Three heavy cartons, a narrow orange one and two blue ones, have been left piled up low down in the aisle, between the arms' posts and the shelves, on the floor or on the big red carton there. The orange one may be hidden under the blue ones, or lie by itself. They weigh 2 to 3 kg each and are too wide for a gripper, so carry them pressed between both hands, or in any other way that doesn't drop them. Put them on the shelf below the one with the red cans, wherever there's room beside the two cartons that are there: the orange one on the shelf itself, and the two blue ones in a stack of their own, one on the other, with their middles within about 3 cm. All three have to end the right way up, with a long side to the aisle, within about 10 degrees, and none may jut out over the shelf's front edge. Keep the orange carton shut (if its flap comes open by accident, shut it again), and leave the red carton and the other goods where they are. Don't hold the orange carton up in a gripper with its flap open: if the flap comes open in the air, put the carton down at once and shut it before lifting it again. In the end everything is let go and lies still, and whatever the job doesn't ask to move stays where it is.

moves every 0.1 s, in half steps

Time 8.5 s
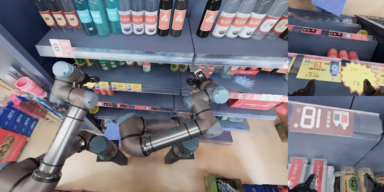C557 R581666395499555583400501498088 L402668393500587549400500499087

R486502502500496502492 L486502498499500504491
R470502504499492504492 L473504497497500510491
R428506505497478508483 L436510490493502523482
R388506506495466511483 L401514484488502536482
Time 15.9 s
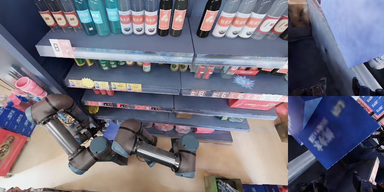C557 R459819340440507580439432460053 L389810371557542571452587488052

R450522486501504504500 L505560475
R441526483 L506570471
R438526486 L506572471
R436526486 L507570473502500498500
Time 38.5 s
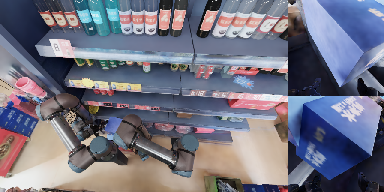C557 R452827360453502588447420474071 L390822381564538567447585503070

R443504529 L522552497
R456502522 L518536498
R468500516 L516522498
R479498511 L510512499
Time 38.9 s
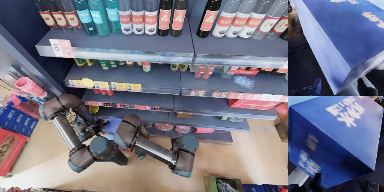C557 R447827362453502588447420473071 L392827380564538567447585503070

R487498506 L508506497
R493498505 L504504498
R494498503 L504502498
R496498502
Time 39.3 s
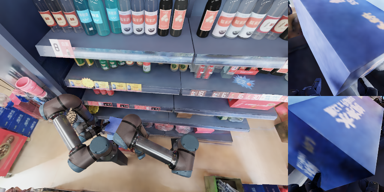C557 R446827363453502588447420473071 L392828380564538567447585504070

hold
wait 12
R492500503 L506500499
R492500503 L506500499
R490500503 L506500499
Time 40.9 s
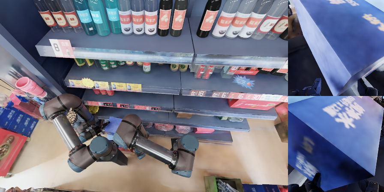C557 R446827363453502588447420473071 L393828380564538567447585503070

R490500503 L506500499
R492498503 L504500499
R492498501 L504498499
R492498501
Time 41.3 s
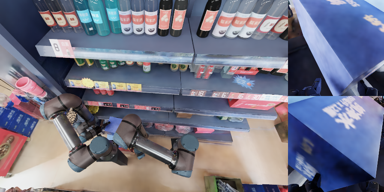C557 R445827364453502588447420474071 L394828380564538567447585503070

R492498501 L502498500
R494498501
R494498501
R496498501 L502498500
R496498501
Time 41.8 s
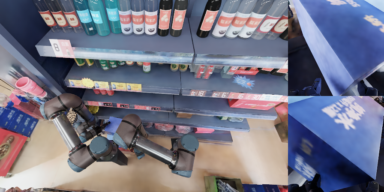C557 R445827364453502588447420474071 L394828380564538567447585503070

R496498501
R496498501
R496498501
R496498501
R496498501
R496498501
R496498501
R496498501
R494498501 L504498499
R490498501 L506498497
R488498502 L510498497
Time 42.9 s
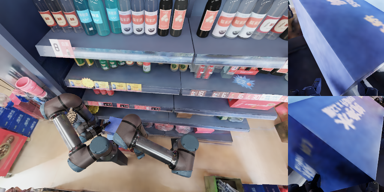C557 R445828364453502588447420474071 L394828380564538567446584503070

R484498502 L512498497
R484496502 L512498497
R484496502 L511498495
R484496500 L511498495
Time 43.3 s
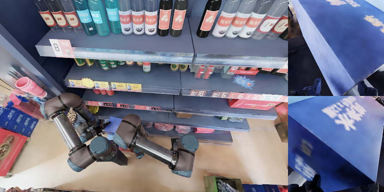C557 R445828364454502589446420474071 L395828380564538567446584504070

R484496500 L511498495
R484494498 L509498495
R486494498 L509498493
R486492498 L509494493
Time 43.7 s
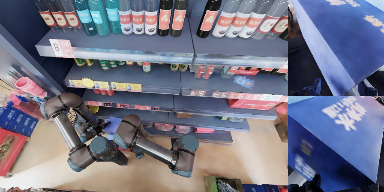C557 R445828364454503589446420474071 L395828380563538567446584504070

R485490496 L507492493
R485484494 L507486491
R485478492500498502500 L507480489
R486468488 L506472485
R486460488 L504464483496502497500
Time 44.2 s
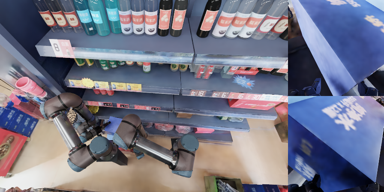C557 R444827364454503589445420475071 L395827380563539567445584504070

R486454486 L504458481495502495500
R486450486 L504454481496502497500
R486454488 L504458483
R486460488502500504500 L504462485
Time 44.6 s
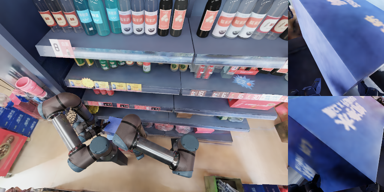C557 R444822362454503589445420475071 L394823378564539566446584503070

R487470492 L504472487
R487478494 L505480491
R487484496 L505486493
R488486498 L505490493
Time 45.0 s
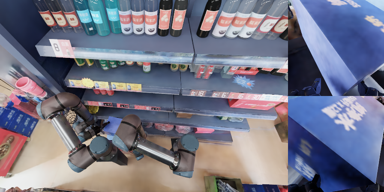C557 R444820361455503589445420475071 L394821377564540566446584502070

R488488498 L505492495
R488490500 L505492495
R488490500 L505492495
R488490500 L505492495
R488490500 L505492495
R488490500 L505492495
R488490500 L505492495
R488492500 L506492497
R488488500 L507490495
R488486500 L507488495
R488478498 L509480493
R490472497501496504500 L509474491
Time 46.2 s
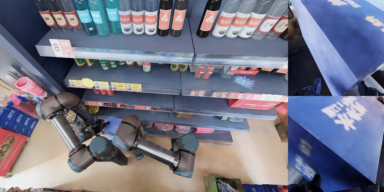C557 R444819361455503589445421475071 L394820377564540566446584502070

R491460495501496504500 L510464487499500496500
R491450495501494506500 L510454485497498494500
R494440501501494506500 L510442487497498494500
R497430508501492506500 L513432490497496492500
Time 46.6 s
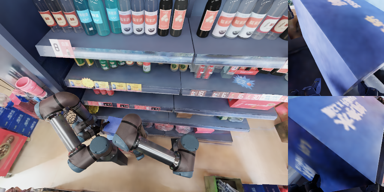C557 R445815361454503589445420474071 L395816376564540566446584502070

R497430523501492506500 L512432498497496492500
R498432533501492506500 L513436508497496492500
R495444541501492506500 L510448517499496492500
R493454543499494508500 L509458521501496492500
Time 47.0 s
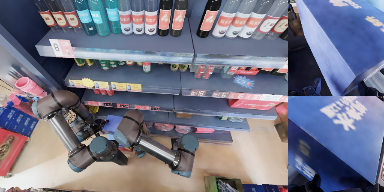C557 R446809364452503588446420473071 L395809377563539567448585500070

R491464539501494508500 L508470519501496494500
R491470541499494506500 L507476523501498494500
R489476542501494506500 L507480525501498494500
R489478540501496506500 L505484524501498494500
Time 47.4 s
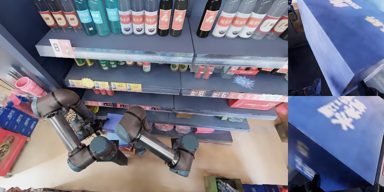C557 R447806369451503587448419473071 L395806380562537569449586499070

R487482542501496506500 L505486526503498494500
R487484542499496506500 L504488528503498494500
R487484540499496506500 L503488526503500494500
R485486542499496506500 L504488528503500496500
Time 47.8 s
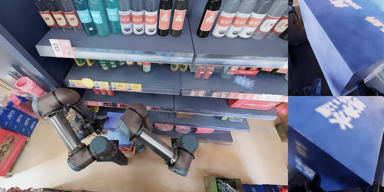C557 R447805374451503587449418474071 L395805383562535570451587499070

R485486544499496504500 L504490530503500496500
R485486544499496504500 L502490532505500495500
R484486546499496504500 L500492532505498495500
R482486549499496506500 L500492534505498495500
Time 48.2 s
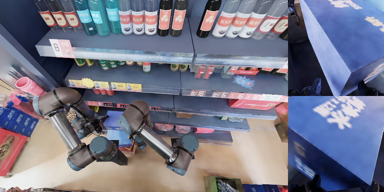C557 R447805379450504587449418475071 L395805387561533571452587501070

R482488547499496506500 L498492534505498495500
R482488549499498506500 L498494534505500495500
R482488549499498506500 L500494534507500495500
R482488547 L500494532507500495500
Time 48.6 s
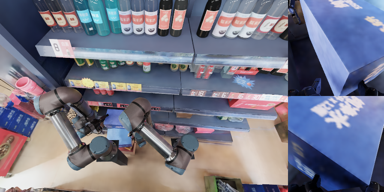C557 R446805385450505587450417476071 L394804392561531573453588502070

R482488547 L500494534507500495500
R482490547499498504500 L500494534507500495500
R481490543 L500496530507500495500
R479490543 L498496533507500495500
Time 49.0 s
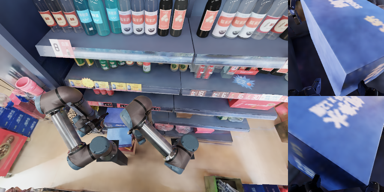C557 R445805390450505587451416477071 L393804396560528575454589504070

R479490545499498504500 L498498533509500495500
R481490539 L500498528508500497500
R479490541499500506500 L500498530510500497500
R479490541 L498498533510500497500
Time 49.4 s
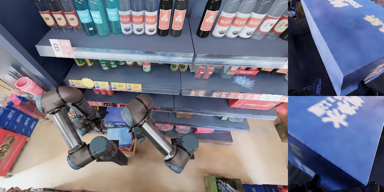C557 R445805395451506587451416478071 L392804400560524576455589507070

R480490533 L499500524508500497500
R478490535501502504500 L498500529508500497500
R476492537501502504500 L498502531510500497500
R475494541499504504500 L496504535512502497500
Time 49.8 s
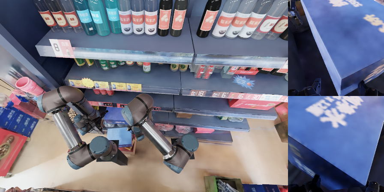C557 R444806399452507588451415480071 L391804404559521578455589510070

R476496545499504504500 L497506539512502497500
R478494535 L498504529510502497500
R480496535501504504500 L502506528508502497500
R482498533 L502506528508504497500
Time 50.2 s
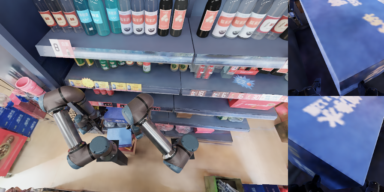C557 R442806404454507589451415482071 L389805408559517579456589514070

R482500531501504504500 L504508528508504497500
R483502526 L503508524506504497500
R485502524501504504500 L505510522506504497500
R485504522 L506510519504504498500
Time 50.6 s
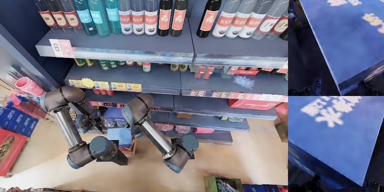C557 R442807407456508590451414483071 L389806412559514579456588516070

R486504520 L506512519504504498500
R486504520502502504500 L506512517504506498500
R486504518 L506512515
R487504512 L507512511
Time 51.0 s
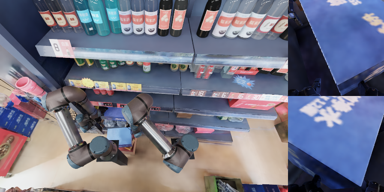C557 R441808409458507590451414484071 L388807414560513579457588518070

R487506508502502504500 L509514505
R489506505 L508514501
R488506503 L508514499
R486506500 L508512497
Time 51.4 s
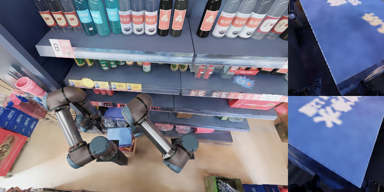C557 R442810410459507591451414485071 L389809415560512579457588519070

R486504500 L508512497
R486502500 L508510497502502500500
R486502500 L508510497
R486500500 L508510497
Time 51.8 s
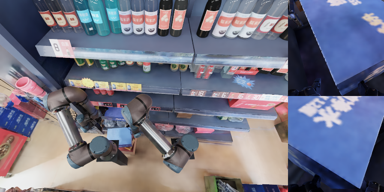C557 R442812410460507591451414485071 L389810415560512579457588519070

R486500500 L508510497
R486500500 L508510497
R486500500 L508508497
R486498500 L508508497
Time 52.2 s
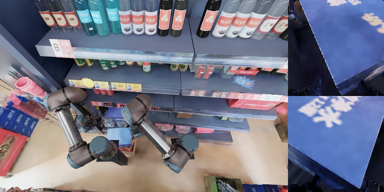C557 R442813410460507591451414485071 L389811415560512579457588520070

R486498500 L508508497
R488498500 L508508497
R488500500 L508508497
R488500500 L508508497
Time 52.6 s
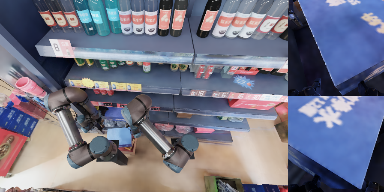C557 R442813410460507591451414485071 L388812415560512579457588520070

R488500498500498502500 L508506497
R488500498 L507506495
R488498498 L507506495
R488498498 L507504495
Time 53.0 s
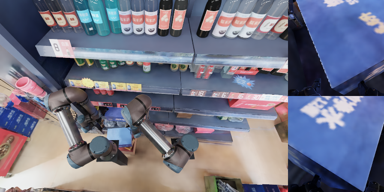C557 R442814410460507591451414485071 L388813415560512579457588520070

R488498498 L507504495
R488498498 L507502495
R488498498 L507502495
R488498498 L507502495
R488498498 L507502495
R488498498 L507502495
R488498498 L507502495
R488498498 L507502495
R488498498 L507502495
R488498498 L507502495
R494498497 L501502496
R499498496 L496502497
R512496482 L485490494
R525494471 L475480491
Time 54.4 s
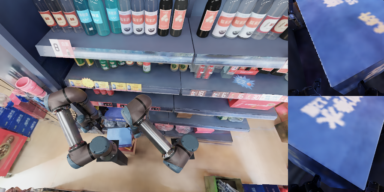C557 R442814410459507591452414485071 L388813415561512579457588520070

R531488442 L470450486500498500500
R534484417 L467422482500494502500
R533480391500502500500 L467396476503482506500
R530478371 L470380470503474506500
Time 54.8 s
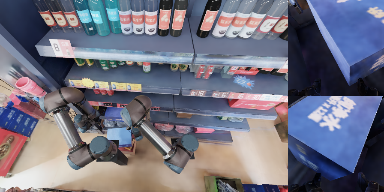C557 R445812401459507591452414485071 L385805413559512580456588519070

R533486397491508527500 L465422450497472508500
R539494427483512555500 L463468432493472509500
R538510449474512580500 L456514425489476509500
R538526463468510595500 L452544423487478510500
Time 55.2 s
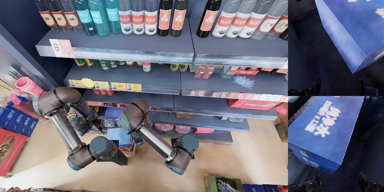C557 R449811391462504592468406491071 L380799406549516586451587512070

R531542462463506604500 L447558432489480511500
R525552459459502606500 L446566436489482511500
R518562451457498608492 L447570444489482511492
R513568446455494608492 L445570448492484513492
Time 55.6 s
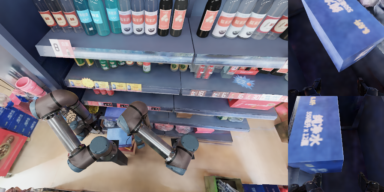C557 R452816386462503592511401507071 L374806398541522589447585504070

R509572440453492607488 L449572450492486513488
R506574437451490607488 L455572449491488511488
R506574433449488605489 L465574446489490509489
R505574431447488606492 L475574443489492509492
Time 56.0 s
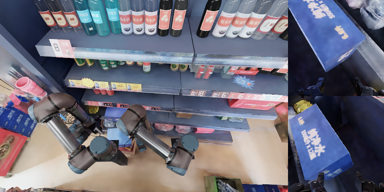C557 R453825379457503590552419527059 L369815392535527590443582498058

R507574429445486604494 L484574439489494507494
R507574429445486604500 L492574435489496505500
R511572426442486602500 L501574431488498503500
R511570426442486602500 L507572431488498503500
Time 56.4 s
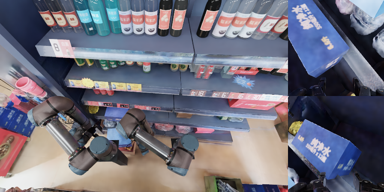C557 R454833371451503587578456545054 L368824385533532589441580493053

R515568424440486600500 L513570428488500502500
R515566424438486599500 L519566427490500501500
R516564421436484599500 L523564427490500499500
R518564421434484597500 L527560426490500499500
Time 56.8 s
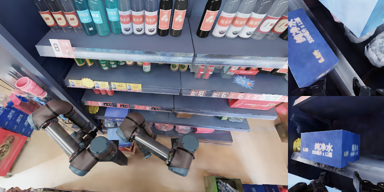C557 R456841362445503583583504555054 L370832376532536587440580489053

R520562419431484595500 L531558428490502497500
R522560419431482593500 L535556427492502497500
R522556419433482589500 L536550431492502497500
R522554421434482585500 L536546435494502497500
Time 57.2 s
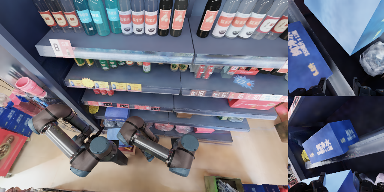C557 R458848352438502578569550553054 L374839367533539586441580486053

R519546429441484572500 L533538443494502497500
R518542435447486561500 L530532452
R514532450459488545500 L524524463
R511524462468492534500 L517518472
